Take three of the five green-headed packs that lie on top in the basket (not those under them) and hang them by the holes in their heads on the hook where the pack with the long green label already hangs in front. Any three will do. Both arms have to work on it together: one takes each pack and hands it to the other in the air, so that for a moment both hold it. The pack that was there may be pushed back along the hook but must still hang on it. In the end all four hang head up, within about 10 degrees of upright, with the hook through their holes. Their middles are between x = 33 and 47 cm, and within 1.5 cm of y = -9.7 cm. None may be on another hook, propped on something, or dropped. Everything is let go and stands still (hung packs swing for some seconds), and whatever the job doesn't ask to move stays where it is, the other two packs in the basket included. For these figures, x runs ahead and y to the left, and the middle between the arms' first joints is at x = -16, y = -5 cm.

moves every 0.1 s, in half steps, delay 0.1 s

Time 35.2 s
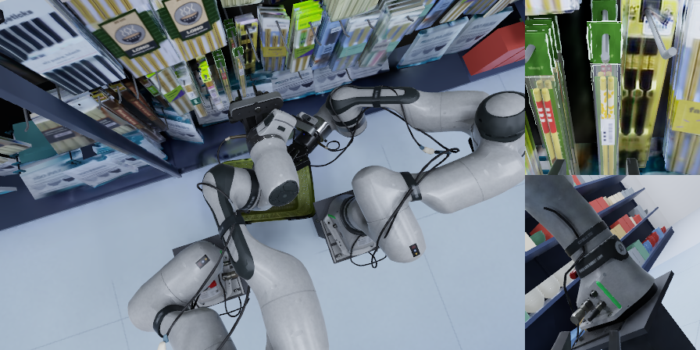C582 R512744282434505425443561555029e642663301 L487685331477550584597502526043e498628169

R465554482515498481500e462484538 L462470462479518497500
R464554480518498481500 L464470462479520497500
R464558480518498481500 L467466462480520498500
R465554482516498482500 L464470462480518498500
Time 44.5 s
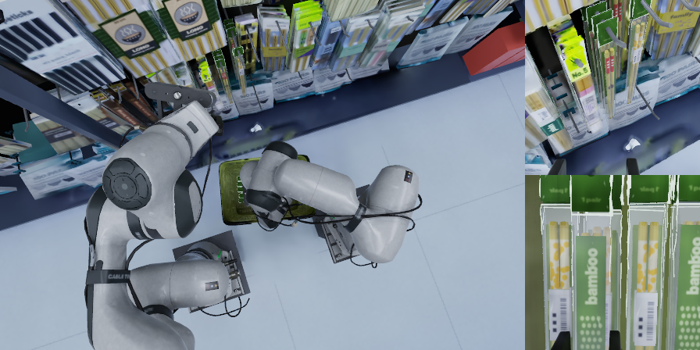C582 R502877275500600500489500599029e509708276 L464664309510581558599500484043e458620151

R500506500
hold
hold
hold
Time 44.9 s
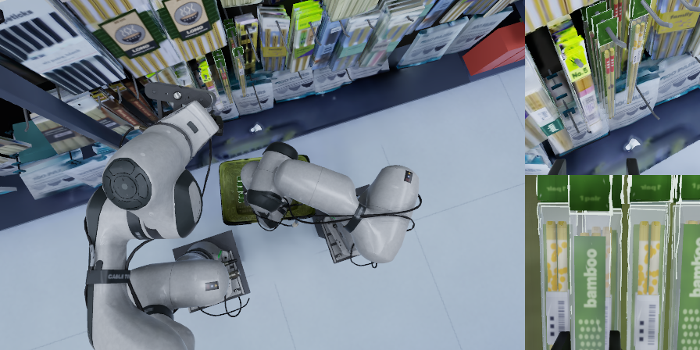C582 R502878275499600500489500599029e509709276 L464664309510581558599500484043e458620151

R500500500501500499472
R500500500501500499472
R499500501501500499476
R500500500500500500480
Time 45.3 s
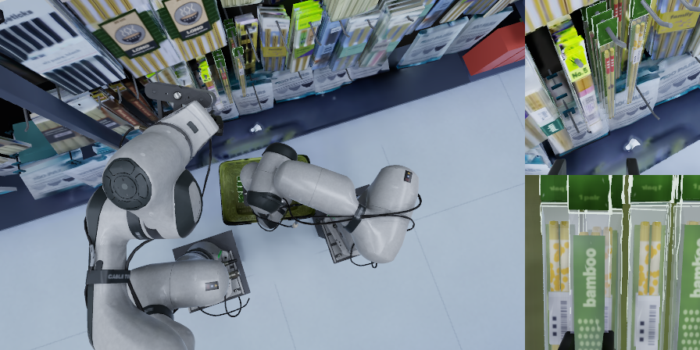C582 R502878275500600500488500599021e509709275 L464664309510581558599500484043e458620151

R501500501500500500480
R500500500500500500480
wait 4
R500494500
R500488500
R497458503
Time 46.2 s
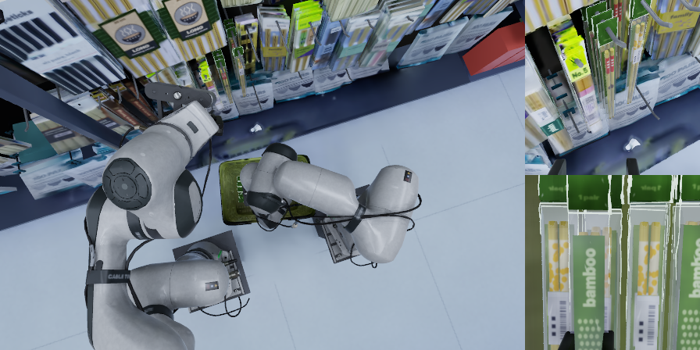C582 R502877275500600500488500599021e508706275 L464664309510581558599500484043e458620151

R496432504
R496424504
R497430503
R497434503
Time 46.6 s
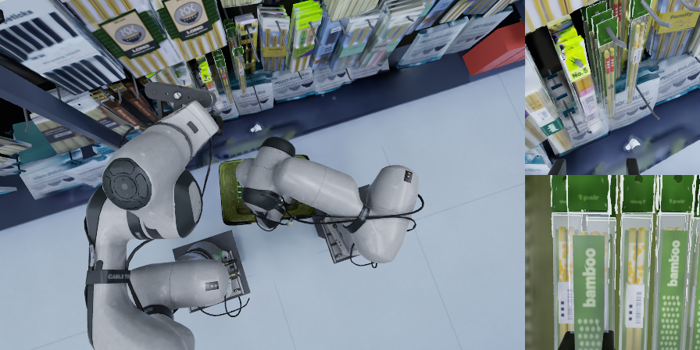C582 R501864276500600500488500599021e506695277 L464664309510581558599500484043e458620151

R499434501
R496428502
R496428504
R499432504
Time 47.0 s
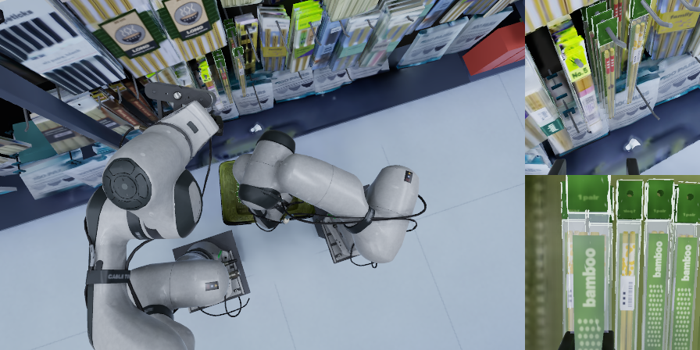C582 R499848277500600501488499599021e505680278 L464664309510581558599500484043e458620151

R499432501
R497432503
R497432503
R497430503497500500490
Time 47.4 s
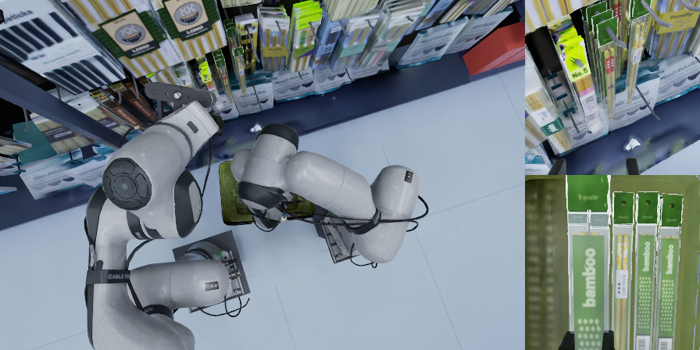C582 R498834277500600500488500599021e507665278 L464664309510581558599500484043e458620151

R496430502
R496434502496500502490
R493434496492500506490
R488432492486498509490
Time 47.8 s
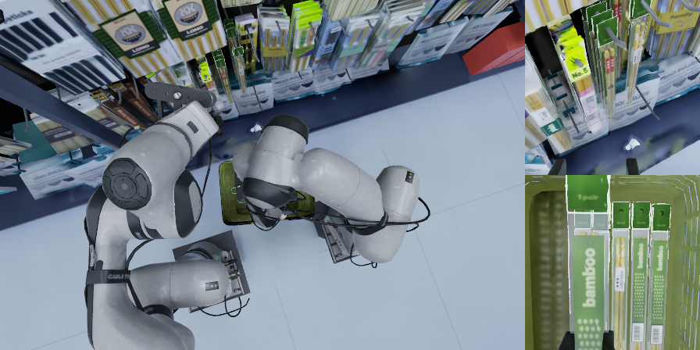C582 R497823277498600498488502599021e512653281 L464664309510581558599500484043e458620151

R490434496485498511490
R486436492478498515490
R478442480471498520490
R475448477467498524490
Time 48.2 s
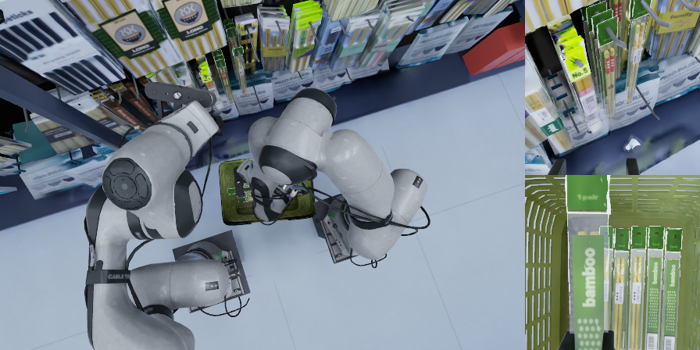C582 R493810274488598483486515598021e526645295 L464664309510581558599500484043e458620151

R478452485467496524490
R476456478467496524490
R475454477466498526490
R484448485467498527490
